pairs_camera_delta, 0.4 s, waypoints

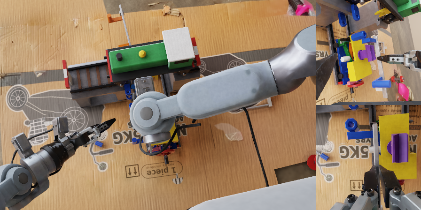R -34 49 1050, -8 11 99, 98 -16 9, 6. L -140 46 1005, 68 -46 57, 55 -19 -81, 101. Camera 1206, 0 -27 -96

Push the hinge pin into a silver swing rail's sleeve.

R: position x=-7 y=-10 z=+15 rotation rx=+0.2 ry=+2.3 rz=-1.1 grip=-6 | L: position x=-17 y=-25 z=+21 rotation rx=+3.5 ry=-3.9 rz=+1.8
